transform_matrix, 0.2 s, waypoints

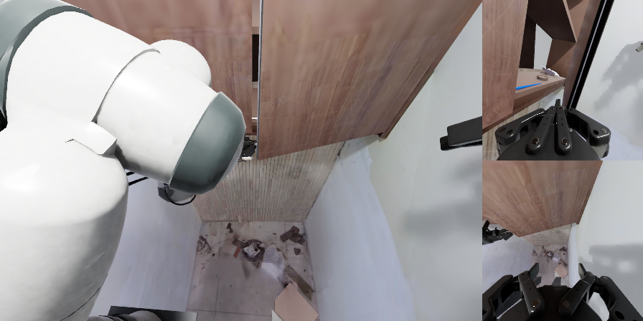R 310 -355 1770, 47 0 -88, 1 -100 0, 89. L 544 -29 1498, 35 -94 -5, -90 -35 27, 0. Camera 61 -20 2045, 60 7 -80, 7 -100 -4
right matrix: 0.882 0.006 0.471 0.310 0.007 -1.000 -0.001 -0.355 0.471 0.004 -0.882 1.770; gripper: 0.089
left matrix: 0.272 -0.897 0.349 0.544 0.049 -0.349 -0.936 -0.029 0.961 0.271 -0.051 1.498; gripper: 0.000

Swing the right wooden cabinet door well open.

right matrix: 0.882 0.006 0.470 0.310 0.008 -1.000 -0.001 -0.355 0.470 0.005 -0.883 1.770
left matrix: 0.337 -0.884 0.324 0.513 -0.027 -0.353 -0.935 -0.036 0.941 0.306 -0.143 1.494
